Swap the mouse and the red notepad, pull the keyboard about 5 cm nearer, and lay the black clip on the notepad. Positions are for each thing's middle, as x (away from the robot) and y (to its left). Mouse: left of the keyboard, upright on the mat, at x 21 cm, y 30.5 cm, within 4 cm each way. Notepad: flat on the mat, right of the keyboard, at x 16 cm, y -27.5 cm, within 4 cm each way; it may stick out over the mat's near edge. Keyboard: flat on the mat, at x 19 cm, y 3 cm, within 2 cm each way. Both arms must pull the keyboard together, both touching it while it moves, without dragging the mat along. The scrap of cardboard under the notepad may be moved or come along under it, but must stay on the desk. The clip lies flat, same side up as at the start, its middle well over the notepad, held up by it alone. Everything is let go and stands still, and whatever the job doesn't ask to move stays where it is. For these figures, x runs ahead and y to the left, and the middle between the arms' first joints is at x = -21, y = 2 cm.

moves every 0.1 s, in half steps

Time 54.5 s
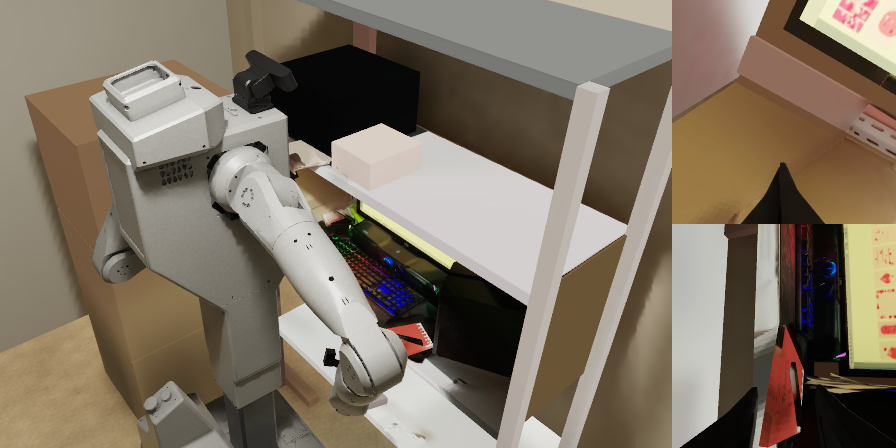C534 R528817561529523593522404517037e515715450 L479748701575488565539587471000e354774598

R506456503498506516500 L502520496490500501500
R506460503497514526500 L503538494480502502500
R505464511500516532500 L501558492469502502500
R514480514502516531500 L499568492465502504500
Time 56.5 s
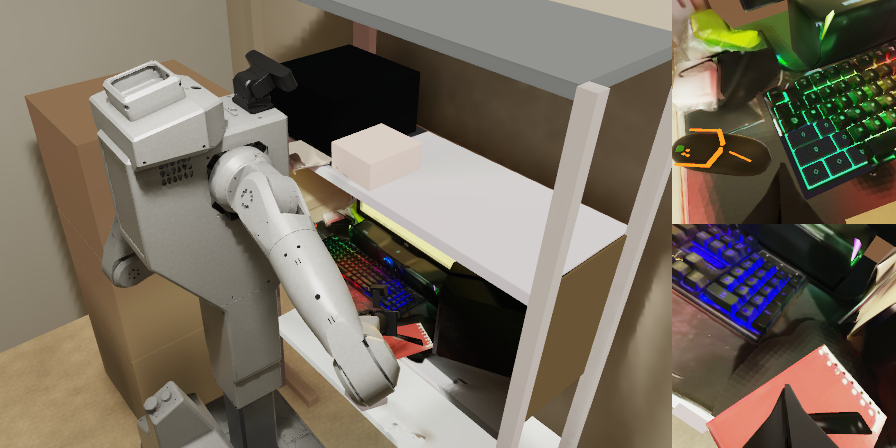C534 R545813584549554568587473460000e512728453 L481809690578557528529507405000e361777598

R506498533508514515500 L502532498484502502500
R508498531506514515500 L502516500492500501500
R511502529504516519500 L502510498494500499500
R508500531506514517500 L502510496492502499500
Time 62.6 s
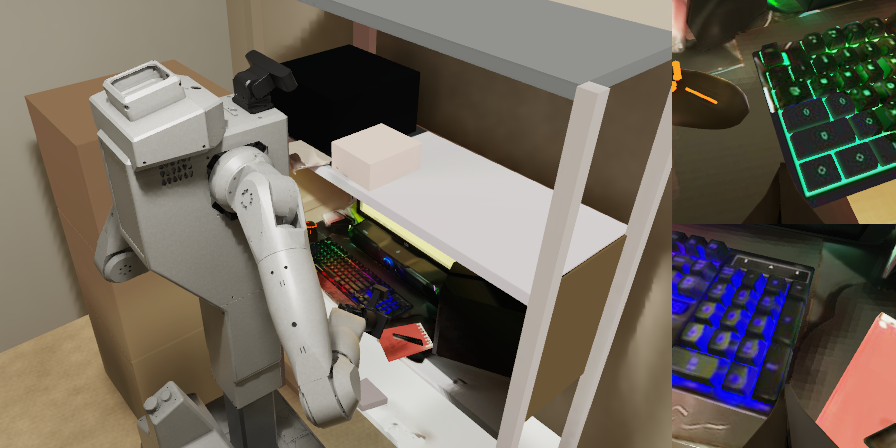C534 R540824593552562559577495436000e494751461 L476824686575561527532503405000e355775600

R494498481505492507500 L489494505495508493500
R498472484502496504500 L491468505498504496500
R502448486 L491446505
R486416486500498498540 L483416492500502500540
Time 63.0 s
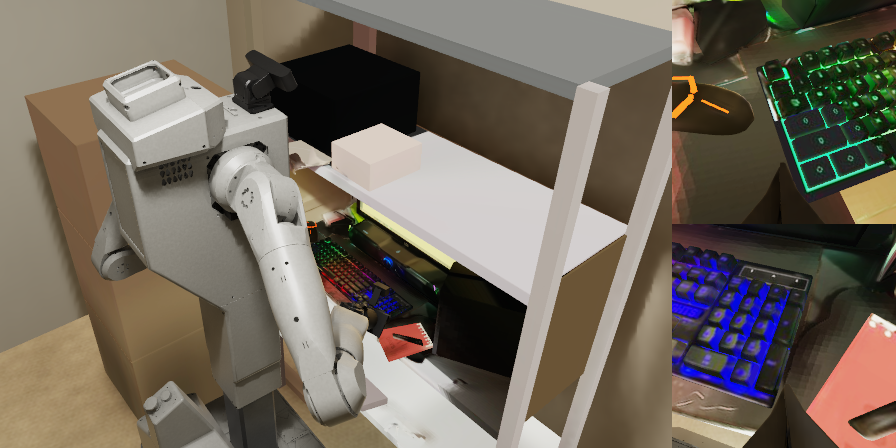C534 R539817590549562562579500438004e497744456 L475817686577559523529499404005e352774600

R467406476500498500540 L468404478500502500540
R452420468500498502540e513424457 L459416471500500500540e472466452
R446438465498496502531e513426463 L458432465500500500529e477464445
R455462472498498502517 L469458474500498500516
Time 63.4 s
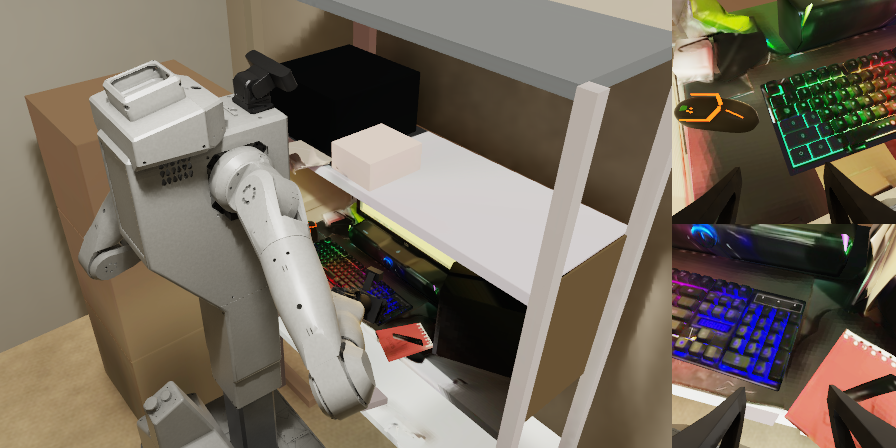C534 R532801585549561562579499439056e501732450 L468801682577559523529500404057e347768594

R466476482498498504507 L480472481500500500506
R487490492 L489490493
R498494498 L496496500
Re510494501
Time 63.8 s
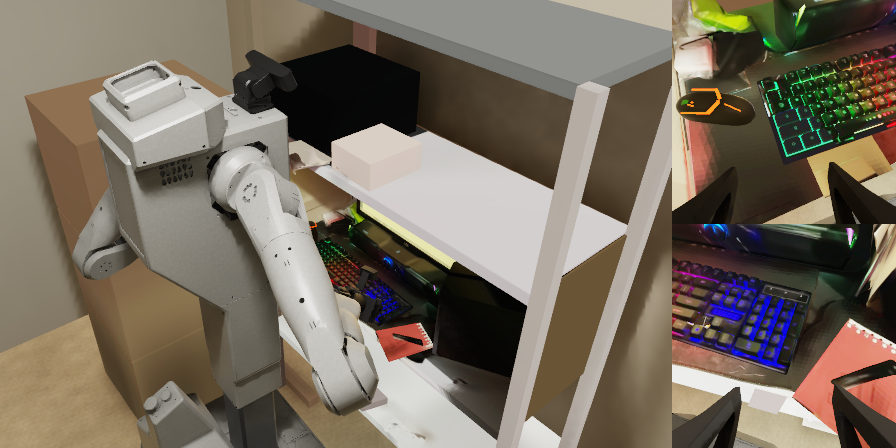C534 R529800583548563561579500439059e502727448 L466799680577559523529499404059e345766592

hold
hold
hold
hold
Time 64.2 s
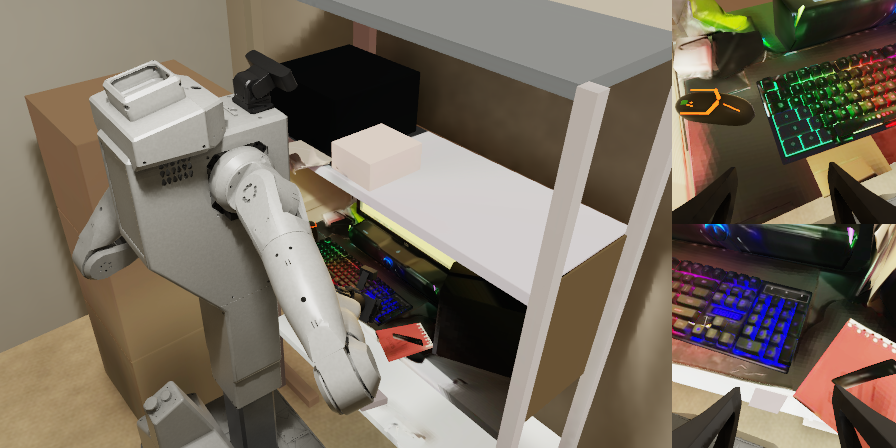C534 R529800583548563562579500439059e503727448 L466799680577559523529499404059e345766592

hold
hold
hold
hold
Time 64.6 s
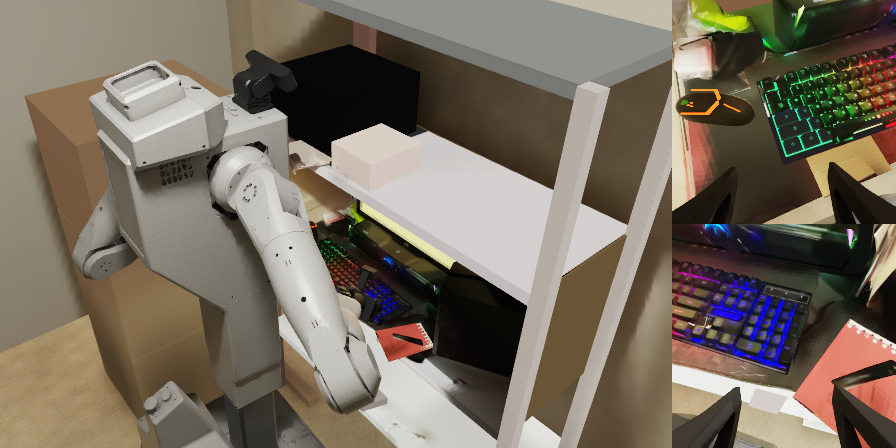C534 R529799583548563562579500439059e503727448 L466799680577559523529499404059e345766592

hold
hold
hold
hold
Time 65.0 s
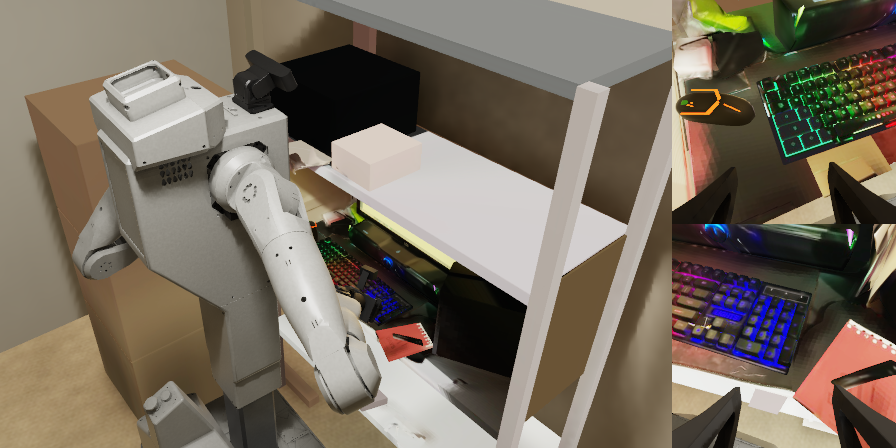C534 R529799583548563562579500439059e503726448 L466799680577559523529499404059e345766592

hold
hold
hold
hold
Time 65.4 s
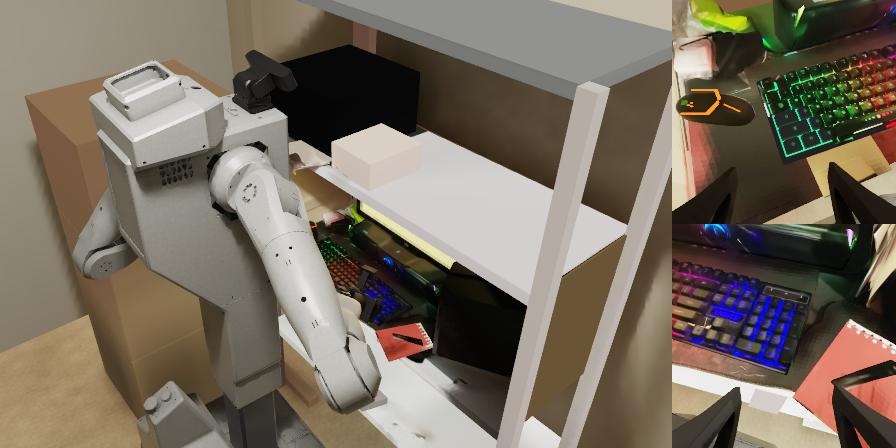C534 R529799583548563562579500439059e503726448 L466799680577559523529499404059e345766592

done
